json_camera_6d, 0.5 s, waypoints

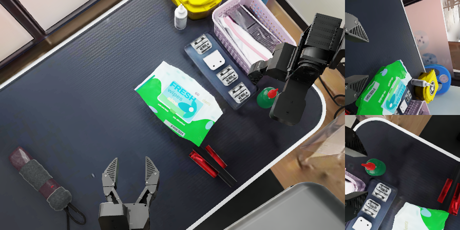R 228 -69 850, 0 18 98, -93 -37 7, 65. L -90 107 817, -3 -70 71, 100 -4 1, 61. Camera 960, 0 -18 -98
{"right": {"position": [0.228, -0.069, 0.850], "rotation": [-0.378, 0.911, -0.165, -0.926, -0.371, 0.070], "gripper": 0.065}, "left": {"position": [-0.090, 0.107, 0.817], "rotation": [-0.023, -0.712, -0.702, 0.999, -0.039, 0.007], "gripper": 0.061}}

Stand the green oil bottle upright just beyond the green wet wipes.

{"right": {"position": [0.247, -0.066, 0.850], "rotation": [-0.307, 0.936, -0.172, -0.952, -0.302, 0.057], "gripper": 0.066}, "left": {"position": [-0.090, 0.107, 0.817], "rotation": [-0.023, -0.711, -0.703, 0.999, -0.039, 0.007], "gripper": 0.062}}
